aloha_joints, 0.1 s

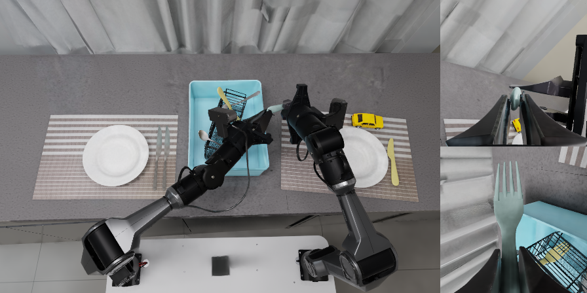R joints 21 81 -89 -9 53 110, 400 -184 236, 74 12 -66, -66 0 -75, 13. L joints -53 96 -82 -61 -13 19, 361 -122 259, 72 -69 -6, -50 -58 64, 7. Camera -4 24 958, 37 -3 -93, -3 -100 2
[-0.924, 1.670, -1.436, -1.058, -0.224, 0.330, 0.07, 0.363, 1.410, -1.557, -0.164, 0.920, 1.920, 0.14]

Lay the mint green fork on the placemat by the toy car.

[-0.927, 1.655, -1.440, -1.080, -0.216, 0.372, 0.00, 0.365, 1.404, -1.562, -0.157, 0.918, 1.920, 0.00]
